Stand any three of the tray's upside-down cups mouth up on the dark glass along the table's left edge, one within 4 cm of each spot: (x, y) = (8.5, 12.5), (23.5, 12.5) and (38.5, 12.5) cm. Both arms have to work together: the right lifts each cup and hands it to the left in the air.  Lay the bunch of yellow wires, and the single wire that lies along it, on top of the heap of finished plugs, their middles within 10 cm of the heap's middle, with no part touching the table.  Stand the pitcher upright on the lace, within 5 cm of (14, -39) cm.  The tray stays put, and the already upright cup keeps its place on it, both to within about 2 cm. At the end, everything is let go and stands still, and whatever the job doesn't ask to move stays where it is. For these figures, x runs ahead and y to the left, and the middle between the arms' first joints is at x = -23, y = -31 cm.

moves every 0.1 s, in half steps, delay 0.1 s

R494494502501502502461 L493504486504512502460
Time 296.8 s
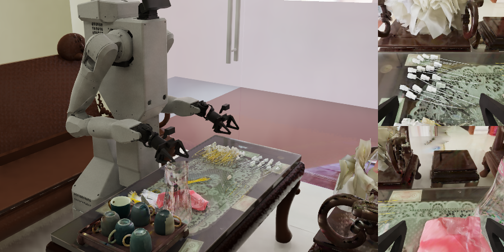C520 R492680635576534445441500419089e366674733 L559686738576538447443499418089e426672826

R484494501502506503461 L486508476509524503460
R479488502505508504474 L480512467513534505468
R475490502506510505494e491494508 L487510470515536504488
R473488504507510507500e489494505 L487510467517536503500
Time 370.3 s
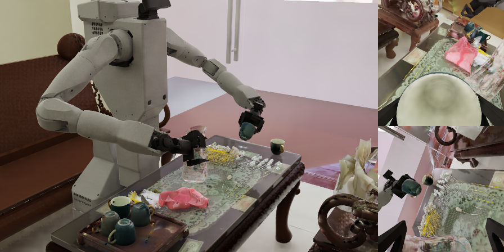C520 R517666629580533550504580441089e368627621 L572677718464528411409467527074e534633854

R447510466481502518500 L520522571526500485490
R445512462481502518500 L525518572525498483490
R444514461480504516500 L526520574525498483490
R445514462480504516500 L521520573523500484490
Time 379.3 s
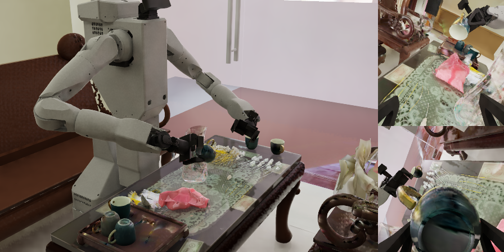C520 R515669632577540550501577436070e368629622 L562679703461504408414461534088e523653841

R567474549524498479490 L486486451481498511500e479540451
R564480551524498481490 L486488451482500510500
R563484556524496481490 L485494452483500511500
R564484555524496479490 L487492453483500511500
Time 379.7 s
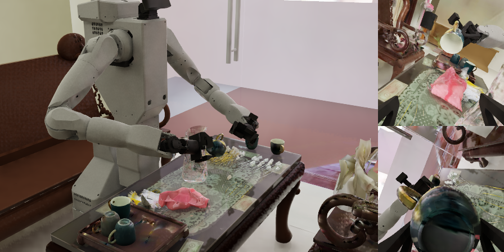C520 R526668641580524555511584447070e376639626 L559678695461492408417460539089e520659832

R565480553523498480490 L489486452482498510500
R563482554523498480490 L489484452482498510500
R560482553523498480490 L489486452482498510500
R557482548521498481490 L490492456483500511500
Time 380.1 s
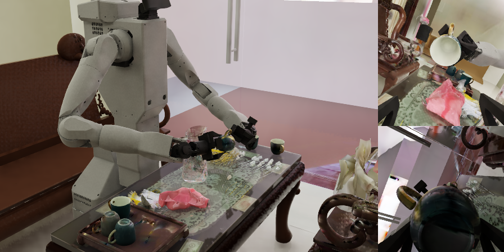C520 R537667651581507559521589460070e386649632 L556677687463479410420459543089e517664824

R540484533514498488490 L493492468490500507500
R532482526512498489490 L495492475491498504500
R532480522511498488490 L497490478491498504500e484514470
R531482517511500488490 L500490478491498504500
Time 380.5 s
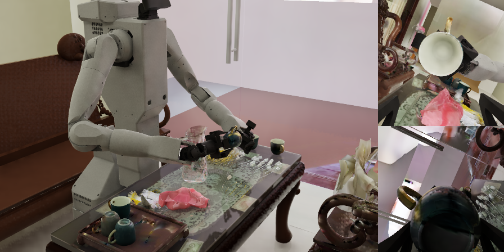C520 R544667658580496560528591469070e394656638 L553676681463471412422458546089e515668817

R527486518510500490490 L499494481493498505500
R520484523509498492490 L493496483495500503500
R517484518507498493490 L498496487495500503500
R517482510506500491490 L500496490
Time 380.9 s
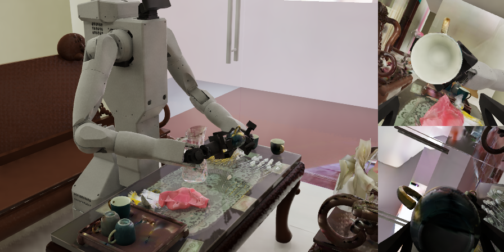C520 R548667661580491560531591473070e398658640 L553676678464467413423458547089e513669813

R516482509506500491490 L500496490495500503500
R515484511507498493490 L500492490494498502500
R513484513507498493490 L502492489
R510484508504500495490e512510514 L503494493
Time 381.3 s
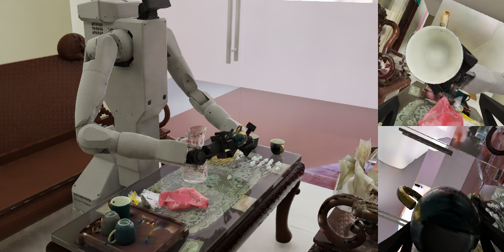C520 R551667663579487559533591476070e400660642 L552676676465464414423458549089e512670811

R507484503 L505496497
R504484502 L506496498
R501486504 L506494498
R501486504 L503494498
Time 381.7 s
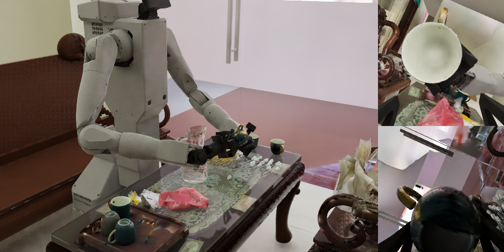C520 R551667663580486559534591476070e401661643 L552676676465464414423458549089e512670810

R501486504 L503494498
R502488503 L503496498
R501492502
R500494500
hold
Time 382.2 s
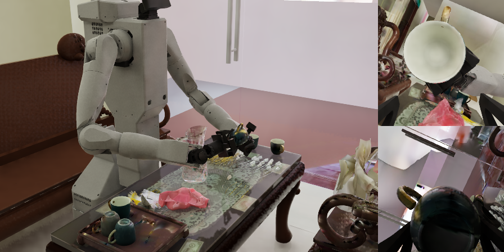C520 R552665663579485559535591476070e401661644 L553675676465464414423458549089e512670810

hold
hold
hold
L504484488
L509468474
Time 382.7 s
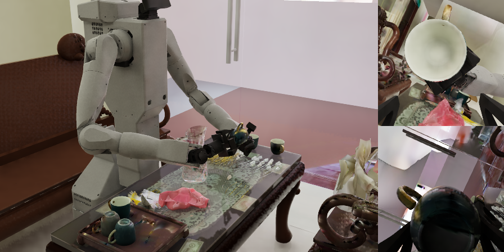C520 R552665663579485559535591477070e401661644 L553675675465464413423458548089e512670809

L508458466
L503452462
L497456463
L494462463
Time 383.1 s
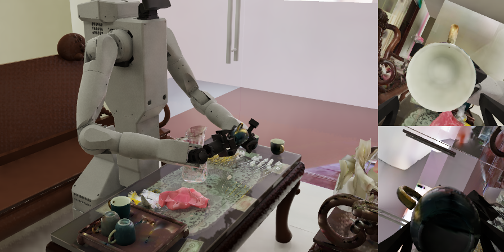C520 R552665663579485559535591477070e401661644 L555668669466464413423458548089e514670806

L493470468
L495474475
L495486486498502501460
L498496497500502500460
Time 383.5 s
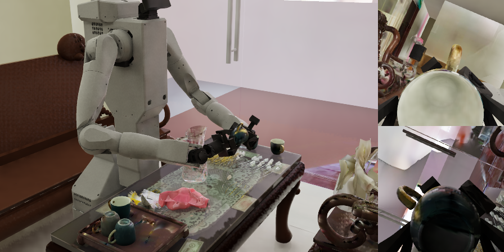C520 R552665663579485559535591477070e401661644 L554662664466463413423458548082e515669802

L497502499500502500460
L498502501501502502460
L498502501501502502460
L497502499500502500460
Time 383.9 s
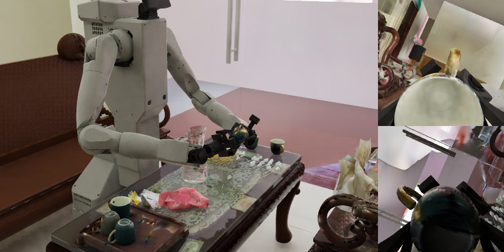C520 R552665663579485559535591477070e401661644 L554661663466463414423459548072e515669802

hold
hold
hold
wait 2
R500500500502500499521
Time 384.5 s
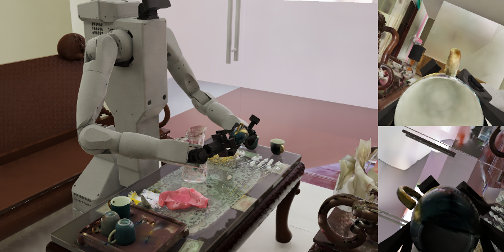C520 R552665663579485559535591476070e401661644 L554662663465463414423459549072e516669802

R500500500502500499521
R500500500500500500519
R503510498 L504498499
R502506499 L503496501
